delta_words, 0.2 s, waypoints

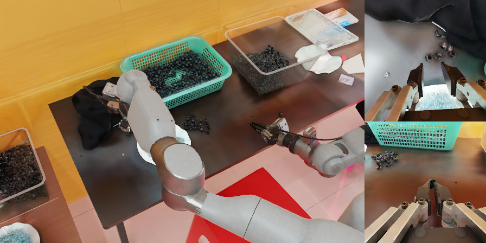R 265 1000 859, -65 28 70, 73 -1 68, 10. L -189 976 821, -15 95 27, 37 -20 91, 27. Camera 1031, 0 75 66, 100 0 0

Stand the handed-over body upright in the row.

R right 5 down 7 away 2 tipnear 1 cw 3 close 7 L left 12 down 9 away 3 ccw 5 open 1
